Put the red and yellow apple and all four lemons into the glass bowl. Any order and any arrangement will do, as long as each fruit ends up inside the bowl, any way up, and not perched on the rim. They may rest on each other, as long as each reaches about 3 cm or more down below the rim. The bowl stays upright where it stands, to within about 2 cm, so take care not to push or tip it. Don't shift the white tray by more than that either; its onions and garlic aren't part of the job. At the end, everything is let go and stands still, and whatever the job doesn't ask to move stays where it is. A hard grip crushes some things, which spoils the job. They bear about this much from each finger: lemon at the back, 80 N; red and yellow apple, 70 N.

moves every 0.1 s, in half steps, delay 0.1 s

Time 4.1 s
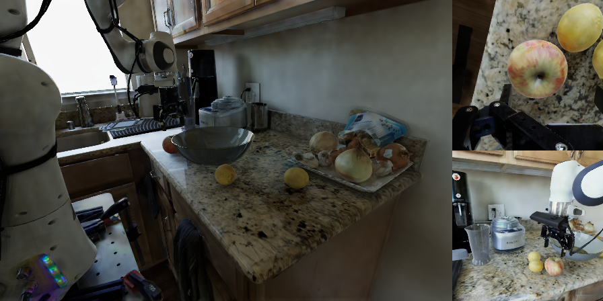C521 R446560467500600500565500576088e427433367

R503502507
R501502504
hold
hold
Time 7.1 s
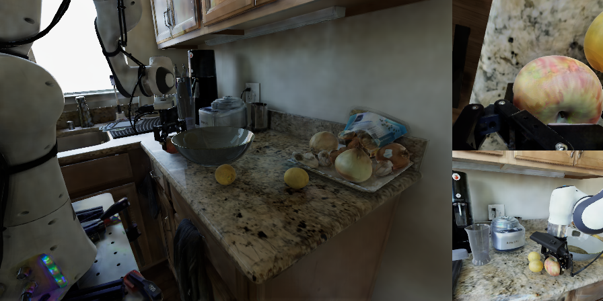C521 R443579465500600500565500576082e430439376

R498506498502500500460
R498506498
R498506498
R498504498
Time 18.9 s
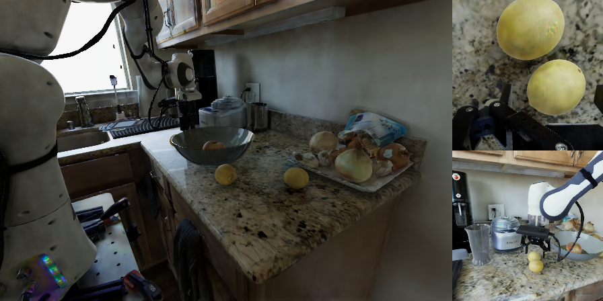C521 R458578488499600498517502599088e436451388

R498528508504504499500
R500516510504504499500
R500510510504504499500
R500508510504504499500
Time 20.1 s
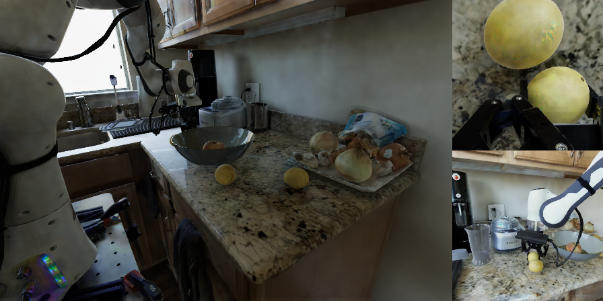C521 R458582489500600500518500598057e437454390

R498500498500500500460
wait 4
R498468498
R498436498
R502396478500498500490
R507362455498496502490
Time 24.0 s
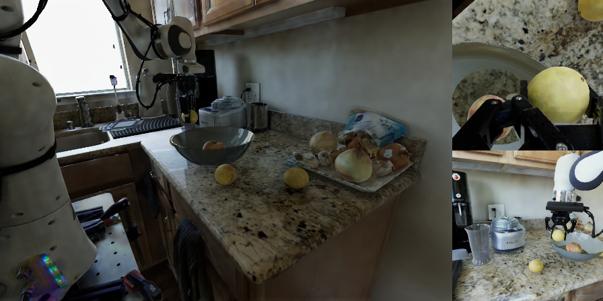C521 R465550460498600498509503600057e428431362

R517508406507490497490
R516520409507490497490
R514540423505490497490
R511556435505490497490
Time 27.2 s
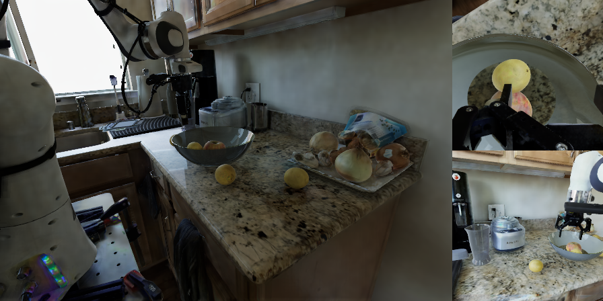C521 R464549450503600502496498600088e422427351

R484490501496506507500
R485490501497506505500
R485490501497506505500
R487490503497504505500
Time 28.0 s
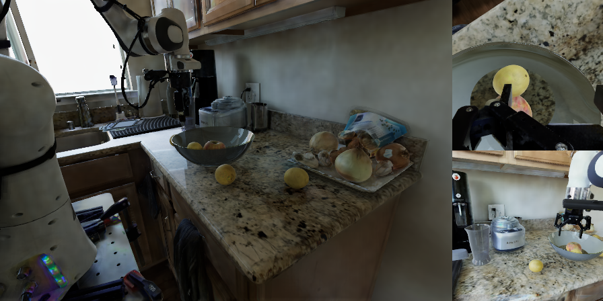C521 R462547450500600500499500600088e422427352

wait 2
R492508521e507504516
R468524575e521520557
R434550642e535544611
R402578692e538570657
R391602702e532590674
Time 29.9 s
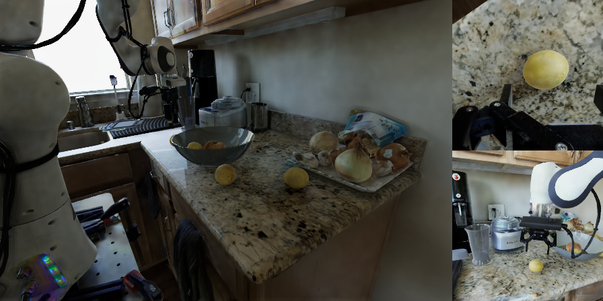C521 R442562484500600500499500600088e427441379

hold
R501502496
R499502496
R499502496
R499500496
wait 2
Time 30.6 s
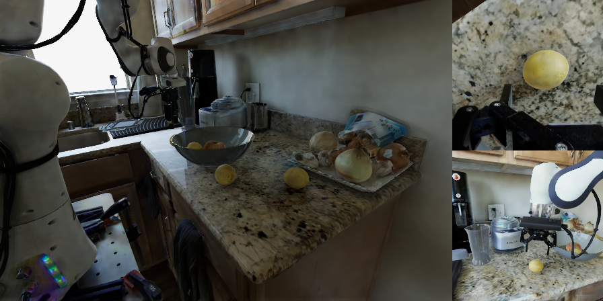C521 R442562484500600500499500600088e427441379

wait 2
R498520500
R498542502
R498564502
R499578504
R500584508
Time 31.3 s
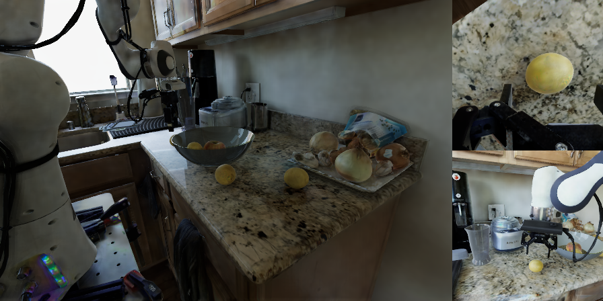C521 R442566483500600501499499600088e427441380

R500584510
R502574513
R502564513
R502548513
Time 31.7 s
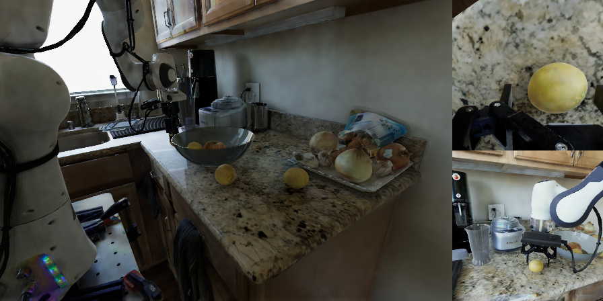C521 R441578483500600500499500600088e429445385

R502534513
R502522513
R503516513
R503512513
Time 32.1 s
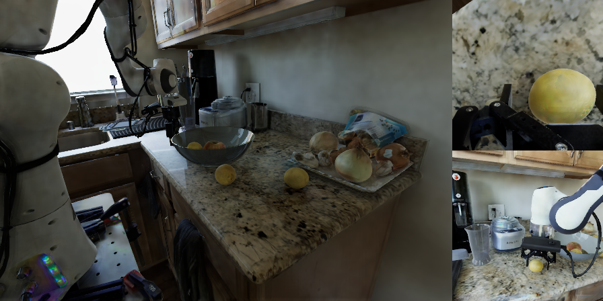C521 R441581482500600500499500600088e429447386

R503512513
R502512513500500500460
R502512513500500500460
R502512513500500500460
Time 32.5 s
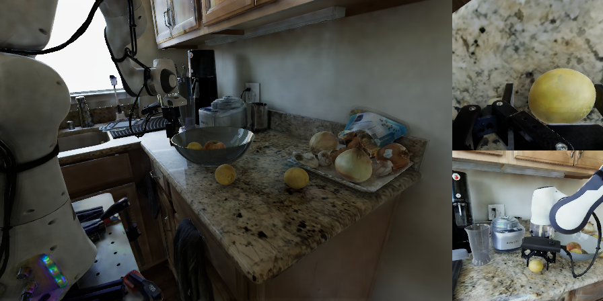C521 R441581483500600501499499600080e429447386

R502510511498500500460
R502508509498500500460
R501508504498500500460
R500506502498500502460
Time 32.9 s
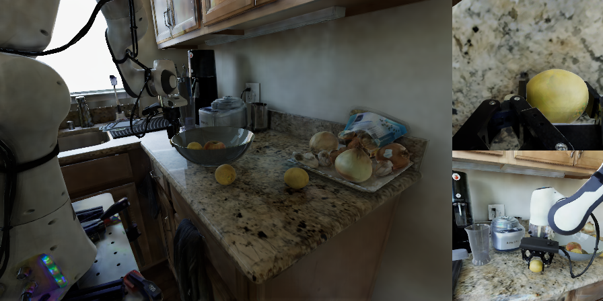C521 R442581484500600501499499600060e429448387

R500506498498500502460
R499504496
R499504496
R499506496
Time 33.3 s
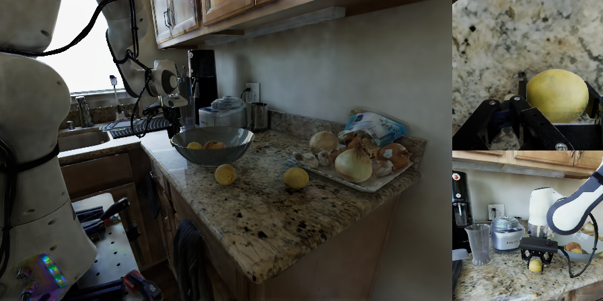C521 R442582485500600501499499600060e429448388

R499504496
R499474496
R499444496
R515404487500492500490
R531368476500484500490
R553344460500470498490
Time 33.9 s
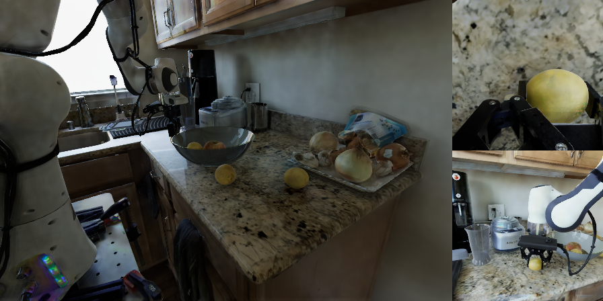C521 R443578485501600500498500600060e429447386

R543370460502474498490
R549374451502466498490
R549394441502462500490
R555404432500458500490
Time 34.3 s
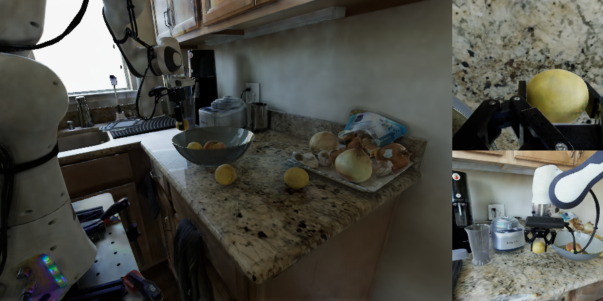C521 R452561483503600500484500599060e429441379

R539426441500468500490
R513448454502480502490
R493466466502488502490
R481476472501492504490
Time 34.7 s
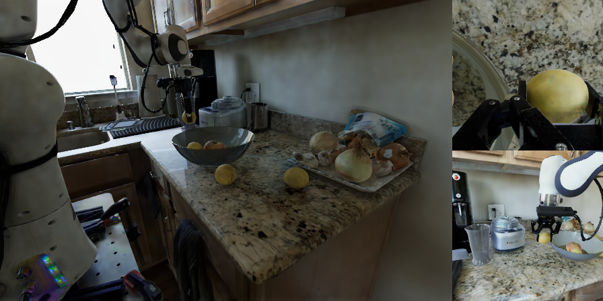C521 R460554478505600500472501596060e430437373

R480476476501494504490
R486474477502494502490
R490474480
R495476485
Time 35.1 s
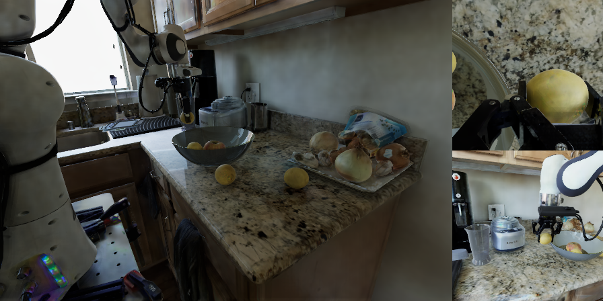C521 R458553477504600500469501595060e429436372

R498484489
R499494496
hold
R499506504
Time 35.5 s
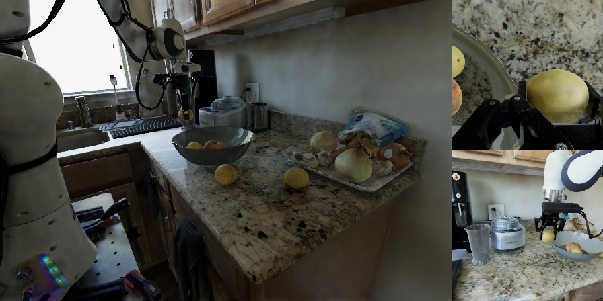C521 R458550474504600501468500595060e428434369

R501506506
R502504509
R502504509
R502504509
R502504509
R502504509
R502502509
R502502509
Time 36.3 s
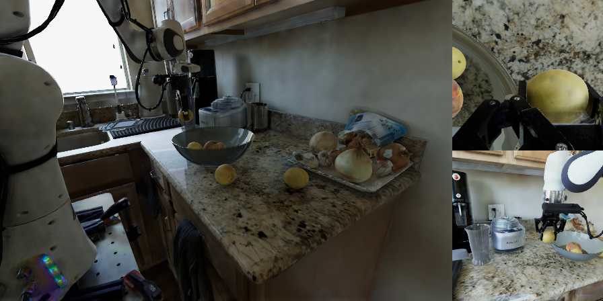C521 R458550474504600500468501595060e428434369

R503500507
R501500504
hold
hold
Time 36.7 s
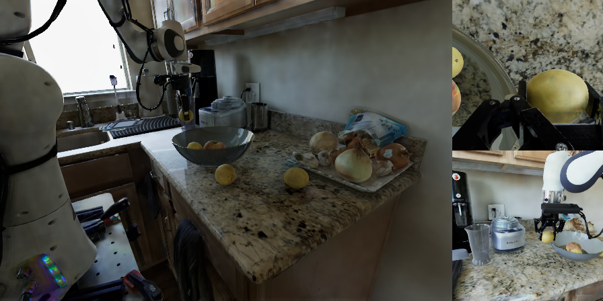C521 R458551475503600501468500595060e428435369

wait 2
R515492487500486500490
R530484473500470502490
R542480462500456502490
R548476453500450502490
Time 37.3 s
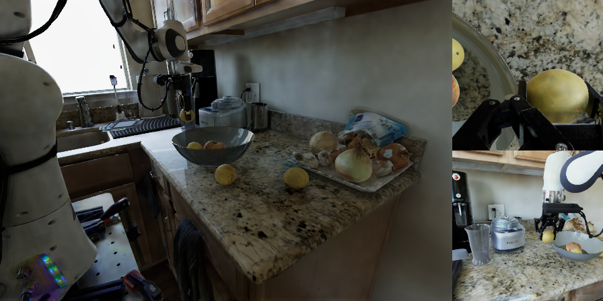C521 R460550474503600501461501592060e429434369

R543478448500446502490
R534482444498444502490
R526490442498444502490
R524496442498444500490
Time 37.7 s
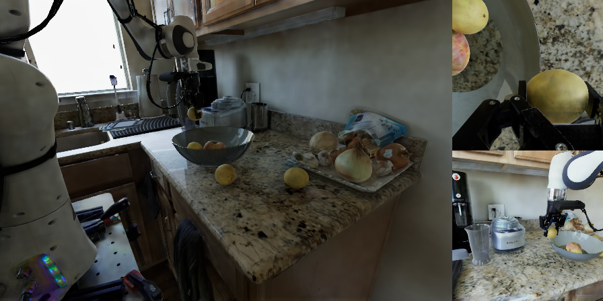C521 R469549470502600501438500578060e431434366

R522504443498444500490
R521510447500444500490
R520516451502444502490
R519520455502444500490
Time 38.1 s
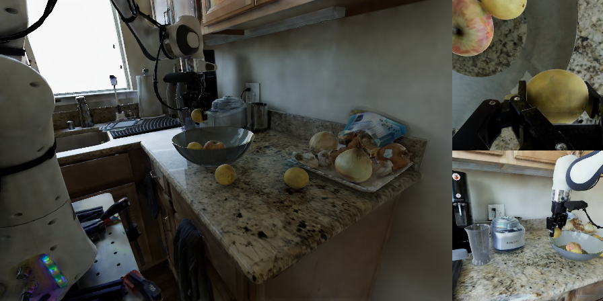C521 R474550464501600500419501558060e432433365

R519526459502444500490
R518528463502444500490
R515534466502444500490
R516540471502444500490
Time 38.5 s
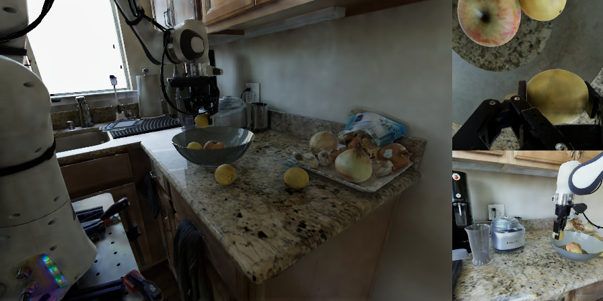C521 R478554459500600500406500533060e433433364

R516546473502444500490
R515552475502444500490
R515556477502444500490
R515560477500444500490
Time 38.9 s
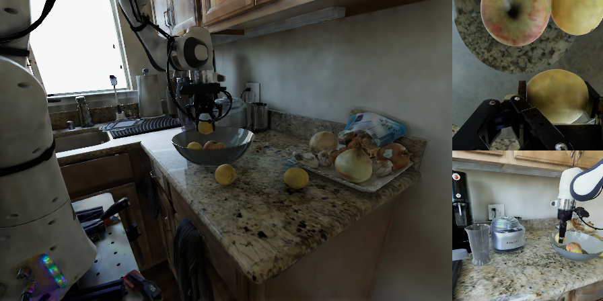C521 R481560456499600500400499506060e435434365

R512566480500452500490
R511572484500462498490
R506560489502474498490
R504544491503484496490
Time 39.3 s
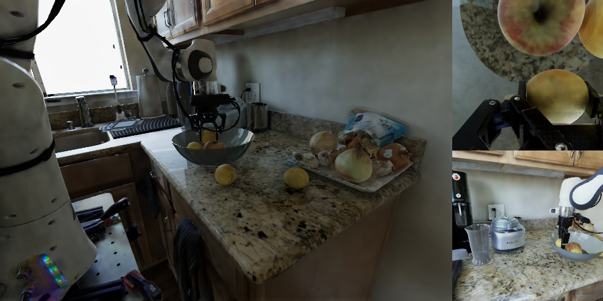C521 R483571454498600499401498484060e439437368

R502524492501490496514
R502508492501494496513
R501500494501494496513
R501498494501494496507
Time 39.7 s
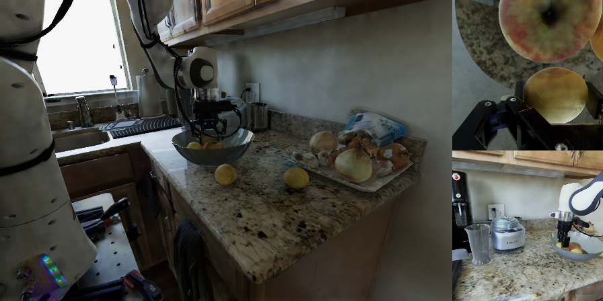C521 R483574454498600499402497482069e441438370

R501498494501494496500
R504498493501496496500
R502498492
R500500492
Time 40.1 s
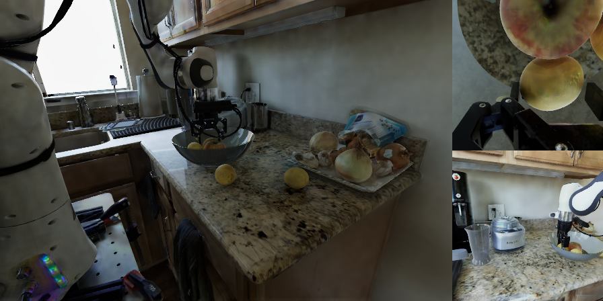C521 R483574454498600499402498480073e441438369

R498500491
R497498493
R497496493
R499470496
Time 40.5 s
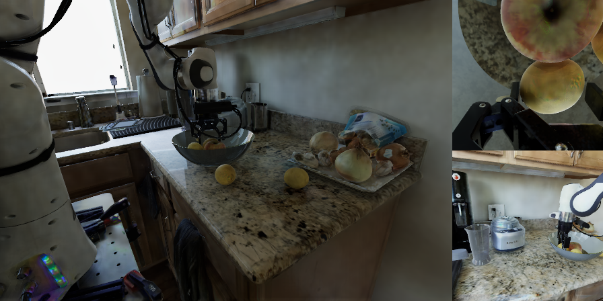C521 R483575453499600499402499479073e441438369

R501446496
R511416486502508498515
R518396473502518498515
R530390455504528499512
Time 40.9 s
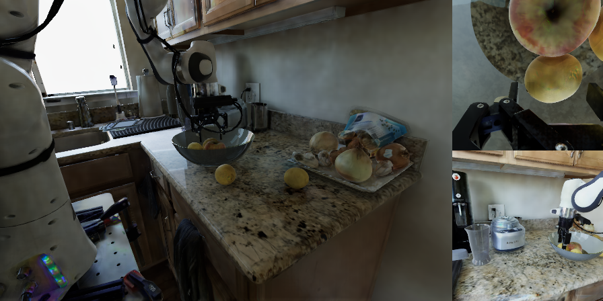C521 R485568453501600501402502480080e439436366

R536390444507538497500
R537406438506536499500
R535420440506534501500
R517450457504524503500
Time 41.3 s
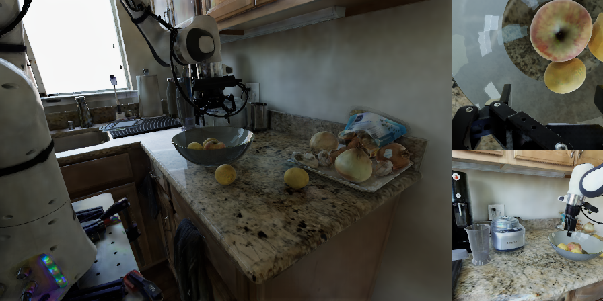C521 R493552447506600505400506494088e433430356

R501474476501516504500
R489494492499510506500
R486502499498508508500
R487504502498508508500
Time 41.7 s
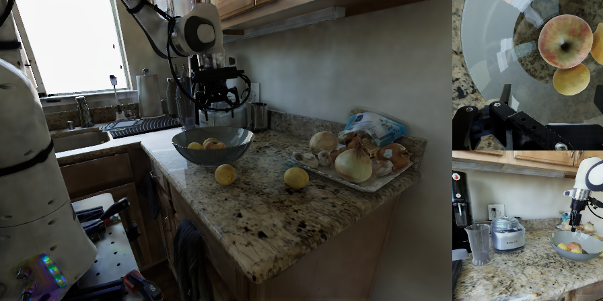C521 R495547442507600506400507500088e429428352

R487502503498508508500
R491500504499506506500
R494498507
R498498508
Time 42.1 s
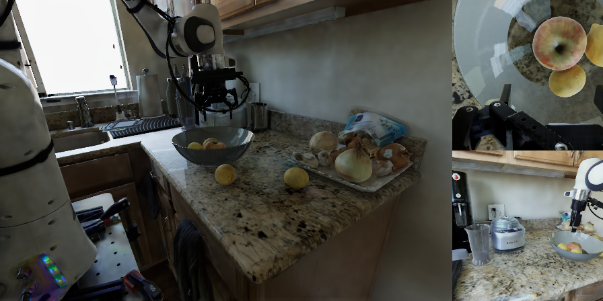C521 R494548442505600506400505503088e429428352

R503496507
R505498505
R505500503
R504502503
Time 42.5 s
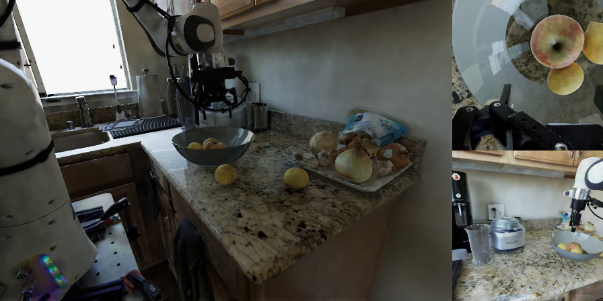C521 R494547442504600506400504504088e429428352

R502504502
R502506502
R502504502
R502504502
hold
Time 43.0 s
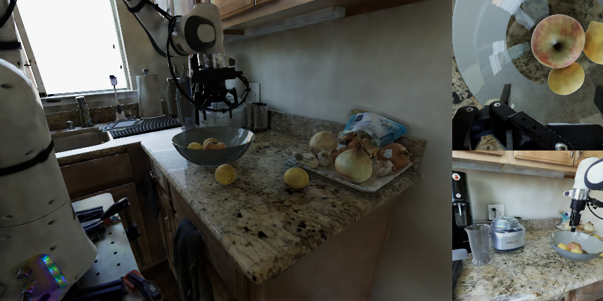C521 R494547443504600505400504504088e430428352

hold
hold
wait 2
R537504477504508499500e505500495
R628518412513530498500e525502487
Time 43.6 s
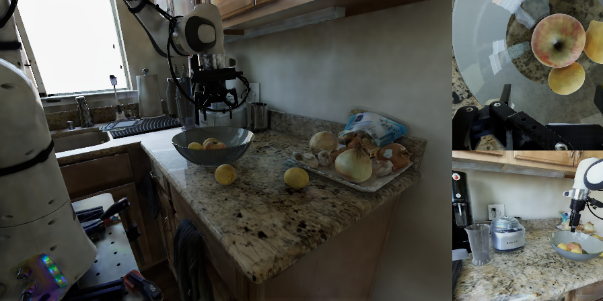C521 R494547443504600505400504504088e430428352

R732534313522558494500e546504473
R705536325518550493500e542504476
R729544249517560487500e548504467
R636532332512542490500e527502477
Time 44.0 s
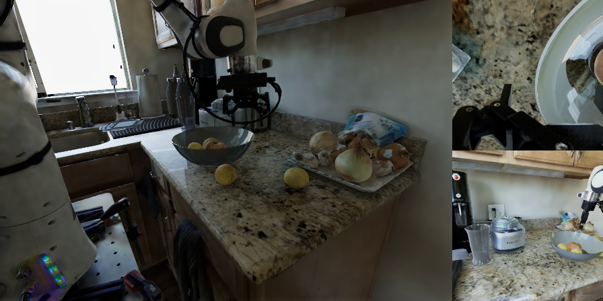C521 R523550420508599511404504529088e436429349

R634528295513548486500e526502471
R600522318509542486500e518500471
R566514368507528487500e509498477
R527510428504514493500
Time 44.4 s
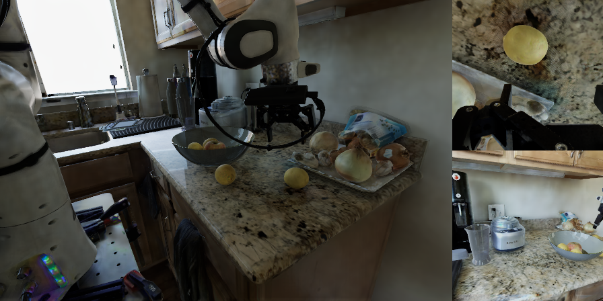C521 R545554390516598513415507552088e441430346

R502504482503504495500
R493502505
R493502505
R491502502
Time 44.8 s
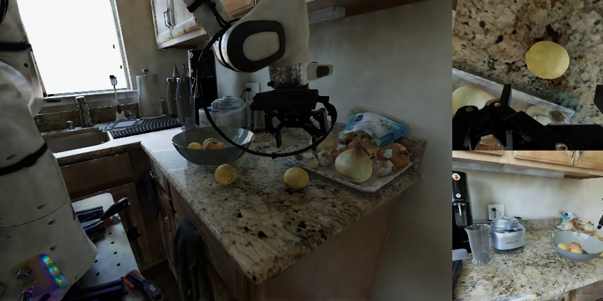C521 R547555385518597513417508556088e442430345

R492502498
R495500497
R497496495
R497494495
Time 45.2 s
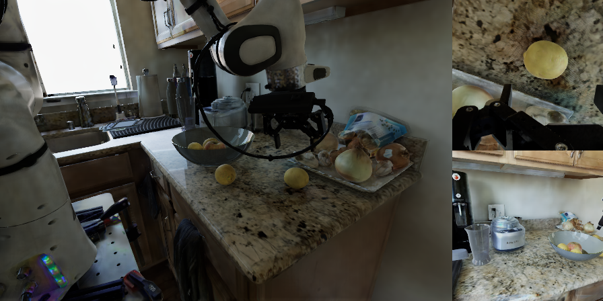C521 R547556385520597514417509556088e442430345

R499492496
R499494496
R498496498
hold
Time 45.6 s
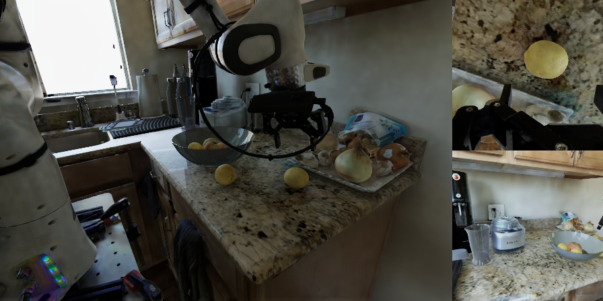C521 R547555385520597514417509555088e441429344

hold
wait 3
R502524500
R502548500500500502500
R507570504497500504500
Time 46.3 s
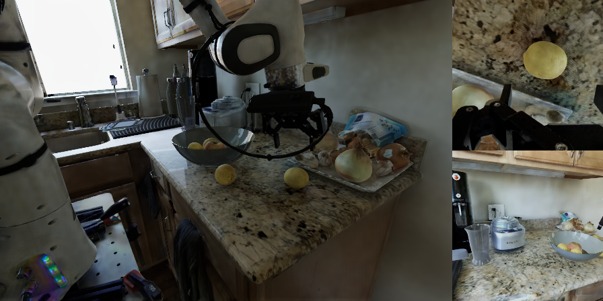C521 R546556385520597514417509555088e441429345

R515586505
R523592509495500503500
R528594512
R534588513
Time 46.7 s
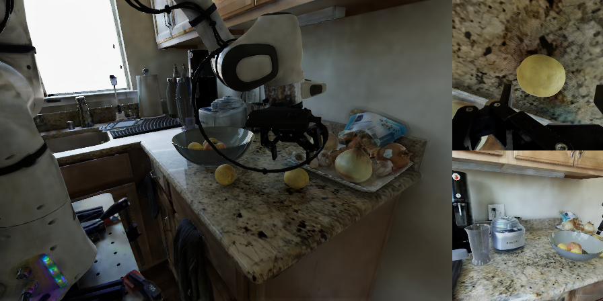C521 R544566384517598513417507555088e446432347

R538584516
R538574516
R536564513
R532548513
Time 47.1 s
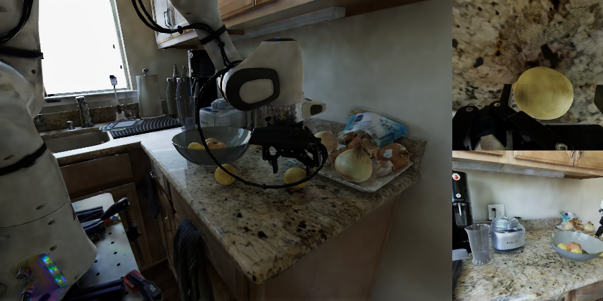C521 R546576385516598512417507555088e454437351

R531536510
R527522510
R525516509
R523512509
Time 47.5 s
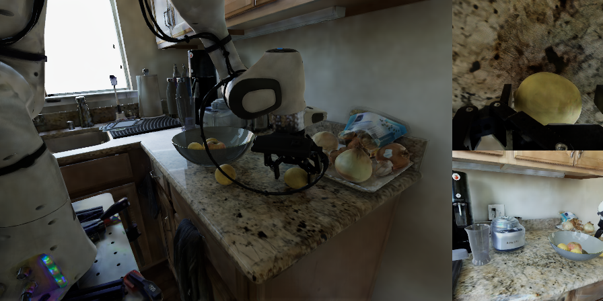C521 R547581386516598512417507555088e457439353

R521510508
R519512508500500498460
R519512506500500498460
R517512506500500498460
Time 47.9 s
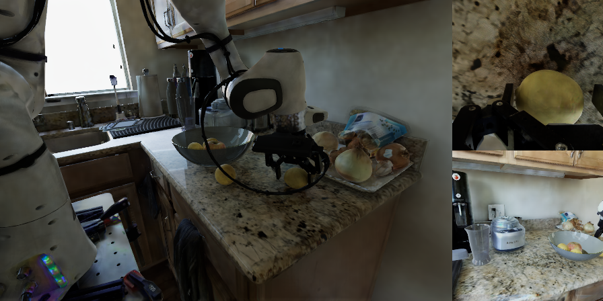C521 R548581386517598512417507555080e458439353

R511510504500500500460
R505508503500500500460
R502508500500500500460
R498508500500500500460
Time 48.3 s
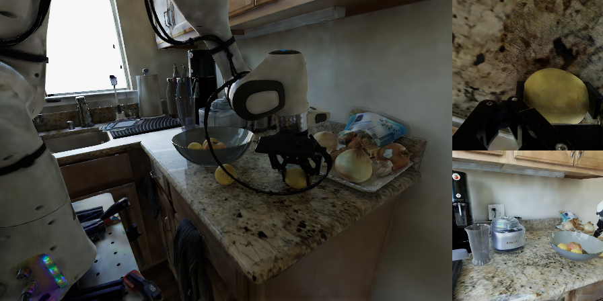C521 R550581387518598513417508555064e459440353

R498506498500500500460
R498506498
R498506498
R498506498
R498506498
R496478497
R496450497
R478414506498498502490
